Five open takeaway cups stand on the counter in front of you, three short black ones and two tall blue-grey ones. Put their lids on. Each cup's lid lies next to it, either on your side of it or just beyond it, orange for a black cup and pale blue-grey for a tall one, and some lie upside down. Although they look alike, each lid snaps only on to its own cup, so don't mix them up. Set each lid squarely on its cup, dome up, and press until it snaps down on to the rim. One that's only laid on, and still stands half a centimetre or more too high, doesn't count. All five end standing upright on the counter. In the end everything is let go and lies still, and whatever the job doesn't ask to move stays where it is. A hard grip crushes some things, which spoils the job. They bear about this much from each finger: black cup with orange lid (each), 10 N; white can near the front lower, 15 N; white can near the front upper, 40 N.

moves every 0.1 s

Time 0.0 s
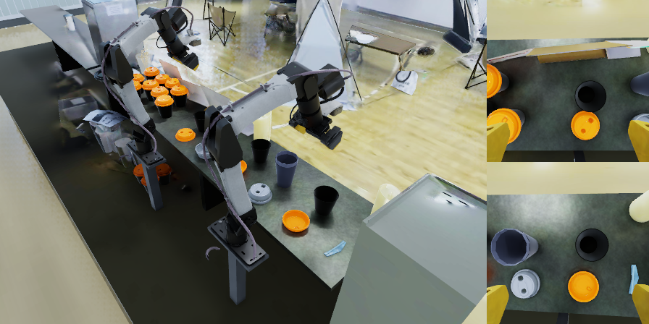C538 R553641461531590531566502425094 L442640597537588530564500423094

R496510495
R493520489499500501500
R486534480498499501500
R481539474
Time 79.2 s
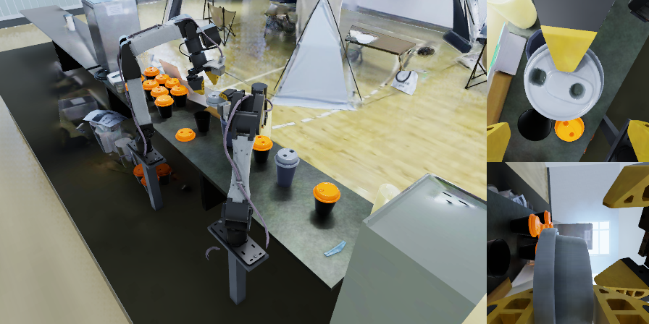C538 R474656554415501553500400502030 L466648558528595487458500409093

L518515497
L519519497
L515520497499499503495
L511518497500498503495
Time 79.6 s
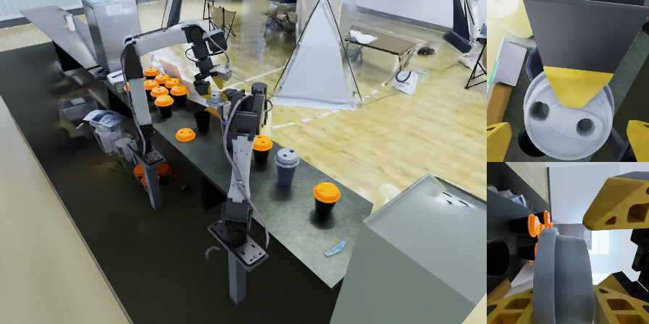C538 R474655554415501553500400502030 L472653557529595487458501409090

L506512499500498502494
L503508500500499502494
L501505502500499502494
L501504502500499502494
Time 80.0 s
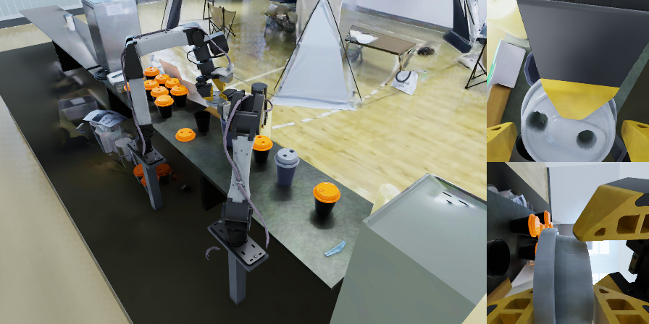C538 R474656554415501553500400502030 L473654556529595487458500409082

L501504502500499502494
L501504502500499502494
L501503502500500501494
L500502501500500501494
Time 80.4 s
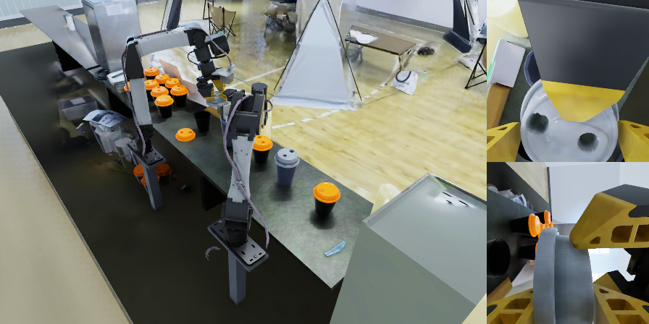C538 R475656554416502554500400502030 L473655556528595487459500409074

L500501501500500501494
L500501501500500501494
L500500501500500500495
L500500501500500500495
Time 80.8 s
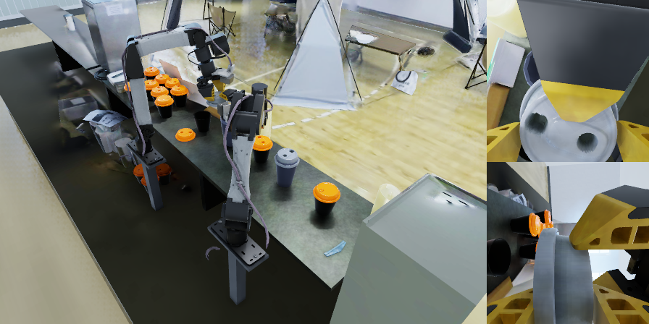C538 R475656554416502554500400503030 L473655556527595487459500409071

L500500501500500500507
R500499500500500500535
R500499500500500500535
R500499500500500500517
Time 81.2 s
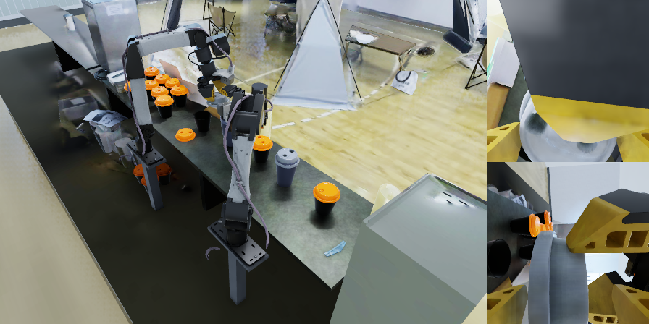C538 R474656553415502553500400503064 L474656556527596487459499409071

L499498500
L499497499
L499498499
L499498499
L499498500
R511500495 L491498505
R521500488 L483498510500499499500
R533501478 L488502508500490499500
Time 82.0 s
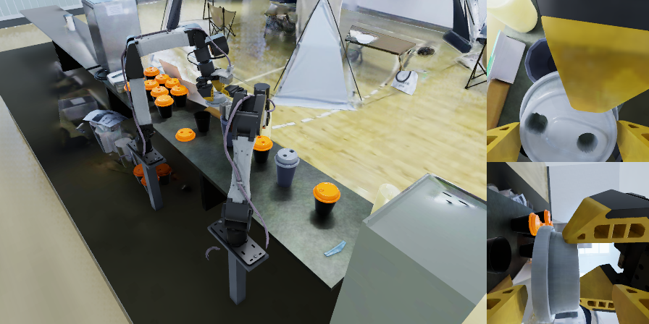C538 R478655551416501554500400503064 L472656558526596488460499408071

R539502472499501500500 L496504504500482499500
R540503465500502500500 L508508500500473499500
R538503459501504500500 L513511499500467500500
R535503457501505500500 L516512496499463501500
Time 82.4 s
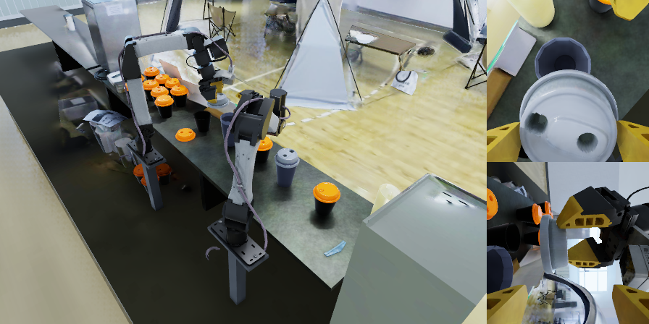C538 R493655540420501560500400502064 L474659559530595495482501402071

R533504458499506500500 L516512497499461501500
R525504467499505500500 L515513499499463501500
R518504475500504500500 L514517501499465503500
R509507487 L510516502500472503500
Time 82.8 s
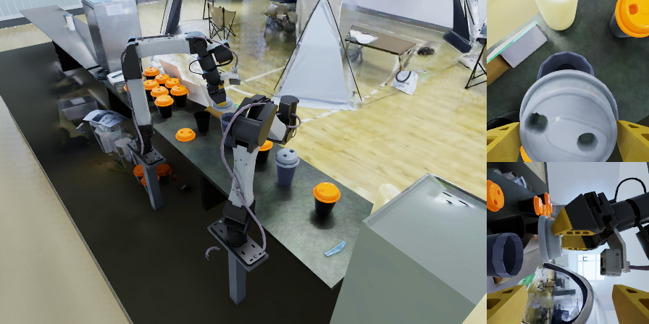C538 R502653530424500565501400501064 L479661557530595504515499401071

R503508494 L509513503500478502500
R501507498 L505508503501486501500
R500506498 L503506502501491501500
R501506499 L503506501501495501500
